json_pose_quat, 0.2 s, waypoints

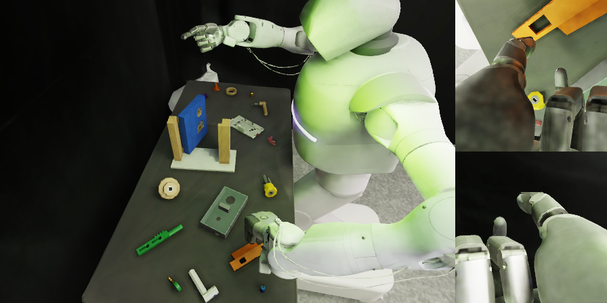R 562 -269 422, 50 83 24, -72 25 65, 28, tips -51 -72 199, -47 -106 197, -29 -73 101, -9 -76 96, 11 -84 87. L 275 341 60, 6 -8 -100, 59 -80 10, 42, tips -48 71 197, -47 122 197, -23 80 98, -2 81 92, 15 86 84. Camera 364 727 826, 4 -70 -72, -100 -5 0
{"right": {"position": [0.562, -0.269, 0.422], "rotation": [0.501, -0.094, 0.611, 0.605], "gripper": 0.028, "thumb": [-0.051, -0.072, 0.199], "index": [-0.047, -0.106, 0.197], "middle": [-0.029, -0.073, 0.101], "ring": [-0.009, -0.076, 0.096], "little": [0.011, -0.084, 0.087]}, "left": {"position": [0.275, 0.341, 0.060], "rotation": [0.048, 0.949, 0.312, 0.014], "gripper": 0.042, "thumb": [-0.048, 0.071, 0.197], "index": [-0.047, 0.122, 0.197], "middle": [-0.023, 0.080, 0.098], "ring": [-0.002, 0.081, 0.092], "little": [0.015, 0.086, 0.084]}}

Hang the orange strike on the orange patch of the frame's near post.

{"right": {"rotation": [0.501, -0.094, 0.612, 0.604], "gripper": 0.030}, "left": {"position": [0.271, 0.346, 0.056], "rotation": [0.053, 0.948, 0.312, 0.018], "gripper": 0.044}}
